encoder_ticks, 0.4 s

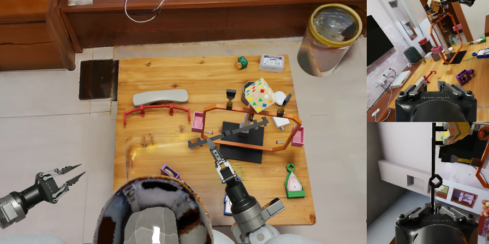R joints -86 29 -17 127 108 38 -38, 337 -98 380, 82 47 34, 41 -7 -91, 7. L joints 32 15 68 -116 -16 -43 -12, 307 261 243, 61 -73 -30, -76 -44 -47, 23. Camera -64 -32 1318, 44 0 -90, 0 -100 0
1066,2373,1856,3496,3281,2478,1620,7,2416,2221,2823,724,1864,1559,1909,23

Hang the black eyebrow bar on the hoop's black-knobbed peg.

985,2455,1944,3473,3323,2481,1652,0,2416,2221,2823,724,1864,1559,1909,24
